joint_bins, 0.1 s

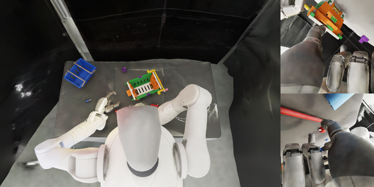R joints 100 -14 -60 112 -63 -54 -28, 294 61 46, -9 51 -85, -99 -16 0, 29, tips -49 -75 198, -46 -113 198, -25 -77 96, -5 -80 91, 13 -87 82. L joints 22 -60 23 100 -75 -44 9, 394 162 81, 40 -79 -46, 91 42 7, 58, tips -52 63 198, -51 132 199, -25 77 98, -4 79 93, 14 85 83. Camera 47 2 1210, 32 -1 -95, -3 -100 0

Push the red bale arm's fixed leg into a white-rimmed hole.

125 129 128 126 127 128 128 74 128 128 128 128 128 128 128 128 128 128 128 128 128 128 128 128 128 128 128 128 128 128 164 128 128 128 128 128 128 128 128 128 128 128 128 128 128 128
